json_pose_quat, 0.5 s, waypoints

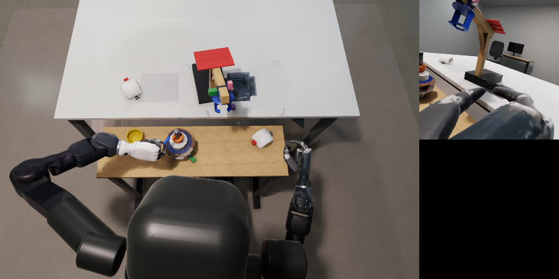R 391 -310 142, 72 69 7, 66 -71 23, 10, tips -1 95 166, 6 132 171, -6 102 117, -26 105 118, -44 107 116. L 386 148 97, 65 -57 -50, -66 -75 0, 6, tips -6 90 179, -5 122 181, 9 98 122, 27 101 123, 45 104 119. Camera 12 -37 1085, 37 1 -93, 4 -100 0
{"right": {"position": [0.391, -0.310, 0.142], "rotation": [0.194, -0.599, -0.325, -0.705], "gripper": 0.010, "thumb": [-0.001, 0.095, 0.166], "index": [0.006, 0.132, 0.171], "middle": [-0.006, 0.102, 0.117], "ring": [-0.026, 0.105, 0.118], "little": [-0.044, 0.107, 0.116]}, "left": {"position": [0.386, 0.148, 0.097], "rotation": [0.174, 0.811, -0.306, 0.467], "gripper": 0.006, "thumb": [-0.006, 0.090, 0.179], "index": [-0.005, 0.122, 0.181], "middle": [0.009, 0.098, 0.122], "ring": [0.027, 0.101, 0.123], "little": [0.045, 0.104, 0.119]}}

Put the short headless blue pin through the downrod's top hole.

{"right": {"position": [0.402, -0.244, 0.148], "rotation": [0.223, -0.603, -0.375, -0.668], "gripper": 0.025, "thumb": [-0.001, 0.093, 0.167], "index": [0.006, 0.135, 0.172]}, "left": {"gripper": 0.000, "thumb": [-0.006, 0.089, 0.179]}}
